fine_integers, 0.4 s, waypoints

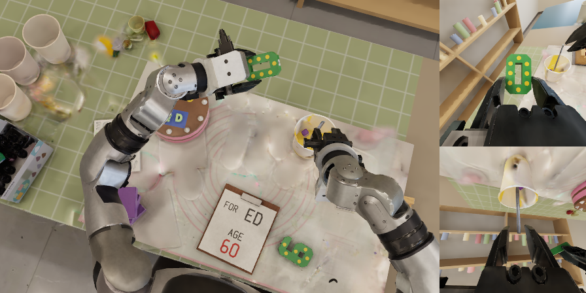R 353 -100 165, 67 18 -72, -27 96 -1, 25. L 411 57 210, 58 -68 -44, -81 -48 -33, 42. Camera 78 9 924, 24 8 -97, 31 -95 0
35347,-10004,16483,-3321,23516,1225,2516,41081,5699,20960,20038,-14397,14963,4169

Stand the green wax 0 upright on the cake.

31789,-5845,22773,-1816,24361,5819,2550,41107,5810,20856,20075,-14489,15085,0
